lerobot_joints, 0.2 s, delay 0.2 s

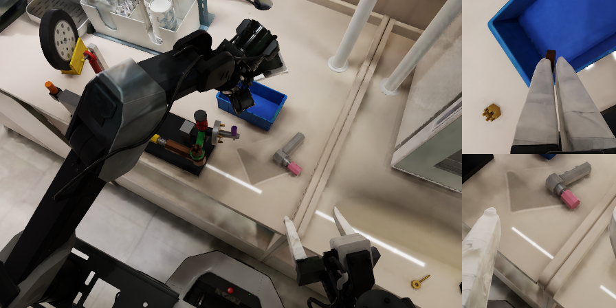R joints 44 102 -21 -58 -6 2, 297 -64 178, 73 57 -37, 61 -79 0, 70. L joints -21 146 -125 44 12 25, 521 176 111, 48 8 -87, -58 -71 -39, 6. Camera 145 13 695, 35 17 -92, 44 -90 0
{"right_j1.pos": 43.7, "right_j2.pos": 102.4, "right_j3.pos": -20.8, "right_j4.pos": -58.2, "right_j5.pos": -5.7, "right_j6.pos": 1.7, "right_grip.pos": 71, "left_j1.pos": -20.9, "left_j2.pos": 145.8, "left_j3.pos": -124.9, "left_j4.pos": 43.9, "left_j5.pos": 12.2, "left_j6.pos": 25.3, "left_grip.pos": 6}

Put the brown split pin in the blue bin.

{"right_j1.pos": 43.7, "right_j2.pos": 102.4, "right_j3.pos": -20.8, "right_j4.pos": -58.2, "right_j5.pos": -5.7, "right_j6.pos": 1.7, "right_grip.pos": 72, "left_j1.pos": -19.7, "left_j2.pos": 154.5, "left_j3.pos": -125.6, "left_j4.pos": 31.6, "left_j5.pos": 15.4, "left_j6.pos": 18.1, "left_grip.pos": 0}
